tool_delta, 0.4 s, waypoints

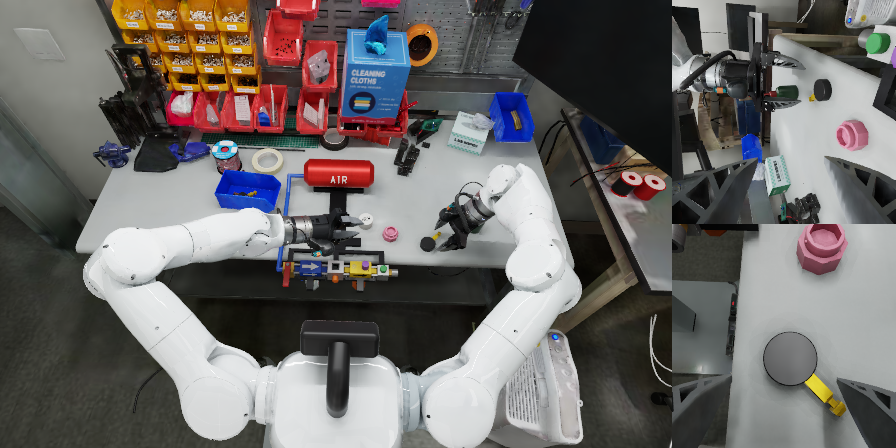R 315 1006 638, -43 90 2, 5 0 100, 67. L 71 900 607, 91 30 28, -30 95 -5, 44. Camera 1061, 1 83 56, 100 -1 0

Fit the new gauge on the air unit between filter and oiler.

R502505545500500500501 L500500500500500500499
